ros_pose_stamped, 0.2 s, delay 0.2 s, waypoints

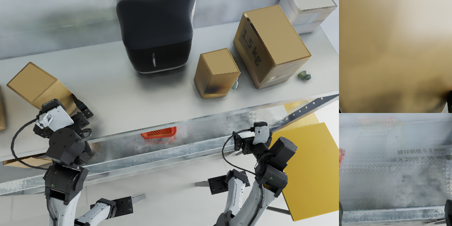R 188 -356 222, 82 -1 -57, -3 -100 -3, 98. L 336 284 465, 92 38 -8, 38 -92 -1, 98. Camera 50 1 983, 35 -7 -93, -20 -98 0
right_pose: {position: {x: 0.1877, y: -0.3561, z: 0.2215}, orientation: {x: -0.885, y: 0.021, z: -0.465, w: 0.005}}
right_gripper: {position: 0.0982}
left_pose: {position: {x: 0.3357, y: 0.2836, z: 0.4653}, orientation: {x: -0.722, y: -0.140, z: -0.664, w: 0.135}}
left_gripper: {position: 0.0982}

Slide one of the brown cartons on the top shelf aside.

left_pose: {position: {x: 0.3320, y: 0.2831, z: 0.4650}, orientation: {x: -0.721, y: -0.143, z: -0.662, w: 0.146}}
